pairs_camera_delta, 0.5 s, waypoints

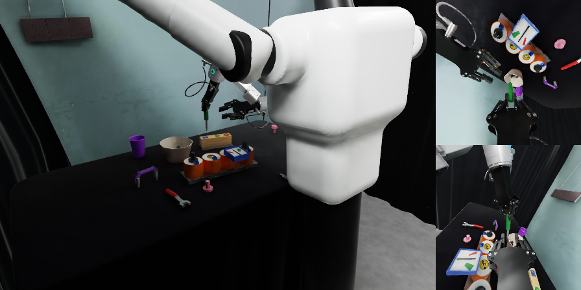R 22 -120 1088, -94 23 -25, -34 -72 61, 30. L -41 -131 1039, -27 59 76, -41 64 -64, 15. Camera 525, -1 -92 -39

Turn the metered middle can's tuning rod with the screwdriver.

R: position x=-24 y=+2 z=-8 rotation rx=-1.1 ry=-2.9 rz=-1.1 grip=+1 | L: position x=-7 y=-2 z=-3 rotation rx=+1.3 ry=-0.7 rz=-0.8 grip=-15
